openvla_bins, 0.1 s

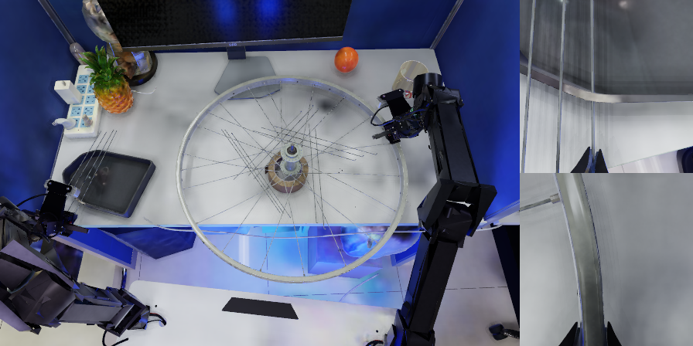R 363 -105 950, -8 15 98, 94 -32 13, 13. L -488 112 897, 8 -10 99, 96 28 -5, 1. Camera 886, -2 -41 -91

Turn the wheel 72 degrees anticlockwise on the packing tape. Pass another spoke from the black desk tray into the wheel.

128 128 128 128 128 128 0 129 126 123 128 128 128 0
